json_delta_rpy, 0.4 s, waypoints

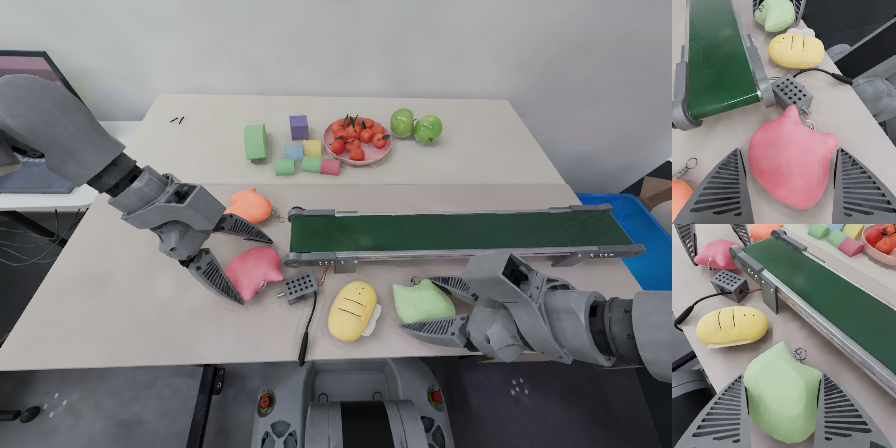R 434 -95 34, 33 41 -85, 78 -62 1, 95. L 508 217 28, -16 -51 -85, -95 30 0, 118. Camera 309 76 488, 55 -4 -84, -2 -100 3

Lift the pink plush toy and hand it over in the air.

{"right": {"position": {"x": -1.9, "y": 2.6, "z": -1.6}, "rotation": {"roll": 0.6, "pitch": 0.3, "yaw": 0.1}, "grip": 0.74}, "left": {"position": {"x": -1.8, "y": 0.4, "z": -4.4}, "rotation": {"roll": 0.2, "pitch": 0.1, "yaw": -0.1}, "grip": 1.00}}
